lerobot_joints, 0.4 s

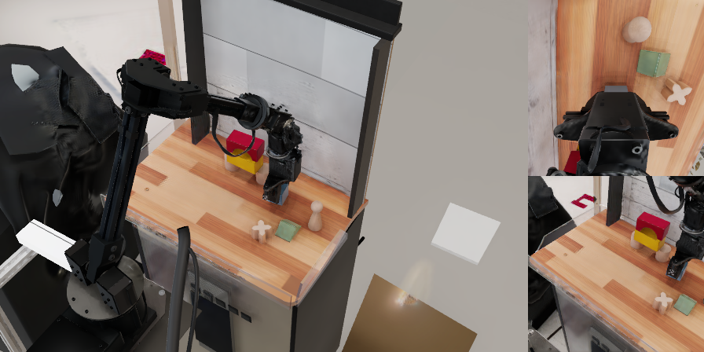R joints -10 27 16 2 49 70, 335 -73 34, 0 0 -100, -99 -11 0, 28. Camera -285 -423 843, 58 35 -74, 52 -85 0
{"j1.pos": -10.5, "j2.pos": 26.5, "j3.pos": 15.6, "j4.pos": 2.1, "j5.pos": 48.9, "j6.pos": 70.3, "grip.pos": 51}

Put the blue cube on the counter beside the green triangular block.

{"j1.pos": -10.4, "j2.pos": 28.4, "j3.pos": 16.0, "j4.pos": 2.3, "j5.pos": 46.7, "j6.pos": 70.3, "grip.pos": 31}
